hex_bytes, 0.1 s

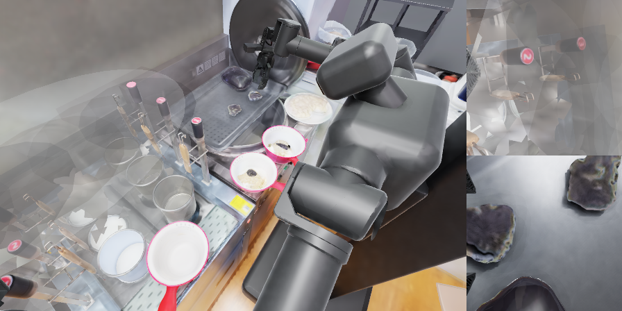R 123 624 988, -22 97 -7, -30 0 95, 71. L -432 447 60, -49 66 58, 77 1 64, 0. Camera 951, 0 77 63, 100 0 0

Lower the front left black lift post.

8008008008008008005A97498018AC8017EA7FEFFF
